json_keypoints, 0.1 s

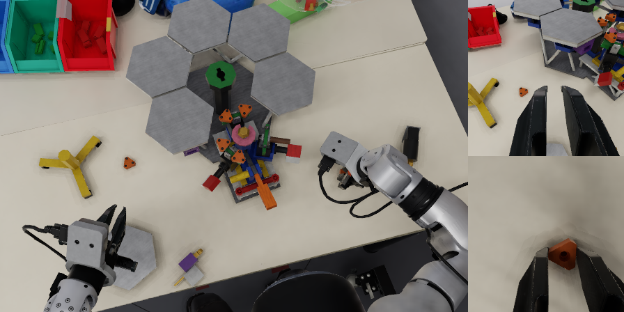R 286 -202 19, 20 16 -97, 69 -72 3, 21. L 261 214 208, 83 -41 -38, -45 -89 -1, 12. Camera 83 70 929, 30 -7 -95, -22 -98 0
{"right": {"points": [262.0, -220.9, 135.2, 272.1, -186.8, 18.8, 300.6, -216.6, 19.8]}, "left": {"points": [161.6, 263.1, 253.6, 254.1, 199.7, 208.1, 268.2, 227.9, 208.4]}}

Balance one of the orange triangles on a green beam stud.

{"right": {"points": [261.9, -220.9, 135.2, 279.4, -194.5, 19.0, 293.2, -208.9, 19.5]}, "left": {"points": [161.7, 263.1, 253.6, 254.5, 200.2, 208.3, 268.1, 227.5, 208.6]}}
